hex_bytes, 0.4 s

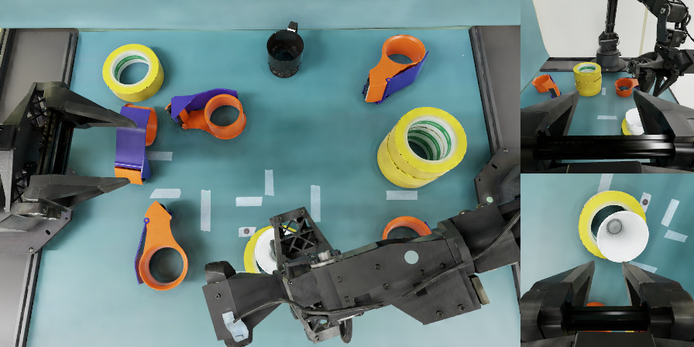R 32 529 14, -11 99 10, -30 -13 94, 30. L -177 379 137, 100 6 -1, -1 -2 -100, 62. Camera 679, -4 96 28, 100 4 0

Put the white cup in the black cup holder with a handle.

82A7A19147FD7497D4859800800800800800800000
